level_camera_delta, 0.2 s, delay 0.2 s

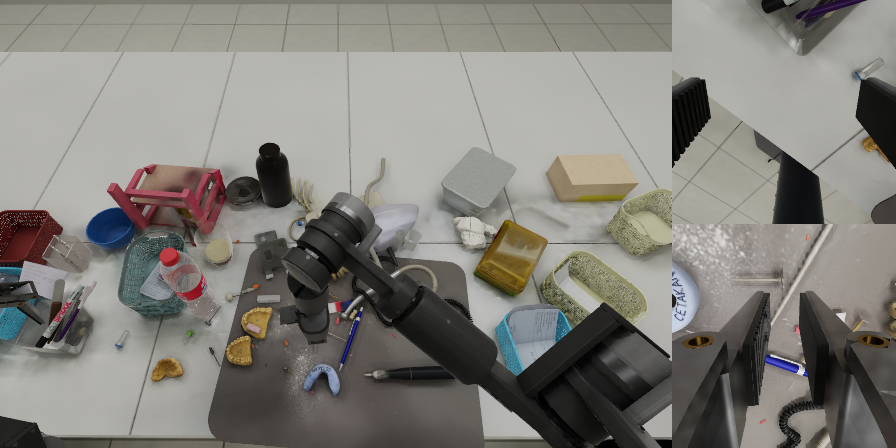R -38 687 244, -2 99 17, -11 -17 98, 16. L -526 607 200, -2 100 -8, 76 7 64, 74. Camera 771, 0 82 57, 100 0 0

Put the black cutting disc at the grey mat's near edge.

R493535504500500500503 L500500500500500500500
